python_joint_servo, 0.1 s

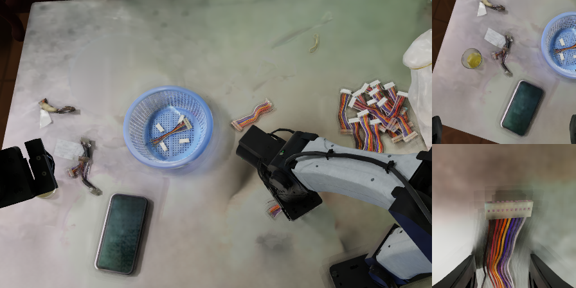R joints 34 87 39 -43 0 111, 179 -112 13, 0 0 -100, -97 -22 0, 41. L joints 13 77 99 -85 6 12, 274 272 322, 47 1 -88, -2 -100 -2, 98. Camera 2 -2 864, 37 -1 -93, -30 -95 -11
right.servo_j([0.588, 1.512, 0.685, -0.747, 0.000, 1.930])
right.gripper.move(0.041)
left.servo_j([0.218, 1.339, 1.731, -1.477, 0.100, 0.214])
left.gripper.move(0.098)

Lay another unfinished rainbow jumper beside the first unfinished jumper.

right.servo_j([0.586, 1.549, 0.656, -0.693, 0.000, 1.935])
right.gripper.move(0.036)
